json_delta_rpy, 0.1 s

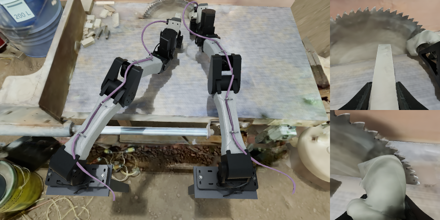R 751 -189 28, 92 14 -36, 15 -99 0, 33. L 666 -76 53, 97 -19 -14, -19 -98 -5, 23. Camera -63 -41 726, 41 0 -91, 2 -100 0

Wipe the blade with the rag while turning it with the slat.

{"right": {"grip": 0.00}, "left": {"position": {"x": 0.3, "y": 9.2, "z": 1.6}, "rotation": {"roll": 0.0, "pitch": -0.6, "yaw": 0.1}, "grip": 0.00}}
